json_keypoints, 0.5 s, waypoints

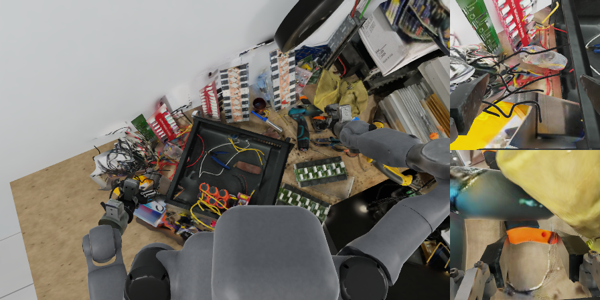R 602 -313 15, 55 17 -82, 29 -96 0, 47. L 298 338 183, 80 -20 -57, -25 -97 -2, 88. Camera 38 56 1267, 31 2 -95, 3 -100 -1
{"right": {"points": [535.7, -333.3, 113.6, 591.8, -281.0, 15.3, 611.4, -345.3, 15.3]}, "left": {"points": [202.7, 362.0, 251.5, 284.6, 286.0, 181.8, 311.8, 390.8, 183.6]}}

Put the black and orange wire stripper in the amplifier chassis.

{"right": {"points": [521.8, -335.7, 115.3, 578.3, -280.9, 17.1, 598.3, -354.3, 17.1]}}
